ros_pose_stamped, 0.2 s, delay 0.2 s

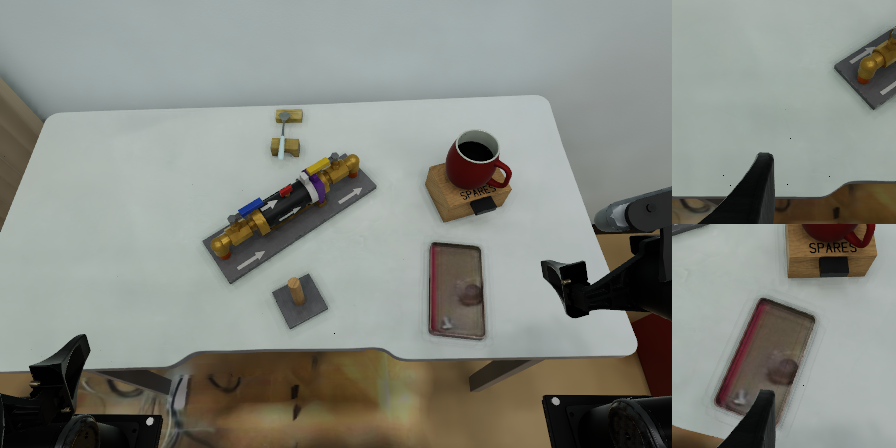R 172 -277 298, 63 11 -77, 23 -97 4, 100. L 82 306 340, 76 2 -65, 1 -100 -2, 100. Camera -10 0 728, 48 2 -87, -3 -100 -3
right_pose: {position: {x: 0.1715, y: -0.2774, z: 0.2985}, orientation: {x: -0.934, y: -0.114, z: -0.337, w: 0.019}}
right_gripper: {position: 0.0998}
left_pose: {position: {x: 0.0824, y: 0.3059, z: 0.3395}, orientation: {x: -0.908, y: 0.001, z: -0.419, w: 0.011}}
left_gripper: {position: 0.0998}

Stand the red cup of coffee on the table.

right_pose: {position: {x: 0.2695, y: -0.2658, z: 0.2607}, orientation: {x: -0.941, y: -0.224, z: -0.252, w: 0.001}}
